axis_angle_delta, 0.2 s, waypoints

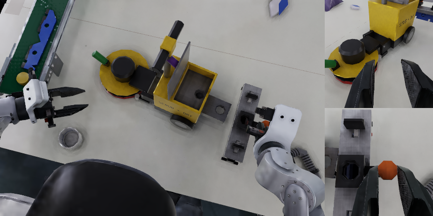R 281 -221 107, 66 -3 -75, -9 -100 -3, 19. L 241 185 128, 48 -84 -26, -87 -50 1, 30. Camera 83 -36 761, 27 7 -96, 24 -97 0

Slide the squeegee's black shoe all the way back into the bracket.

right position: 1.1 0.6 -3.0; rotation: -0.24 0.08 -0.97 5.4; gripper: 0.7
left position: 0.0 0.0 0.0; rotation: -0.26 0.93 0.28 0.2; gripper: 3.0
